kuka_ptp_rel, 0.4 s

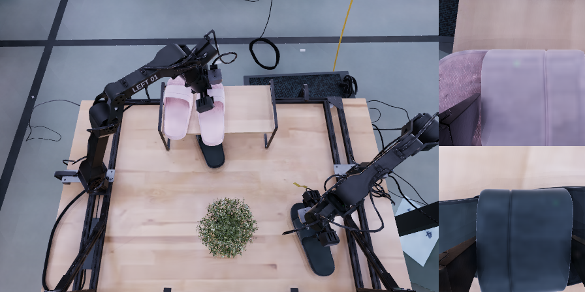R joints 37 70 35 -40 -6 28, -152 -286 67, -24 16 -96, 96 18 -21, 67. L joints 37 123 124 -71 11 27, 260 42 209, 4 -40 -92, -99 -12 0, 64. Camera -293 3 1050, 40 1 -92, 0 -100 -2

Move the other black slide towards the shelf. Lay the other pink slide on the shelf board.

R: GRIP(27.4)
L: PTP_REL {A1 1.06, A2 1.02, A3 1.13, A4 -0.20, A5 0.46, A6 0.65}
L: GRIP(23.2)
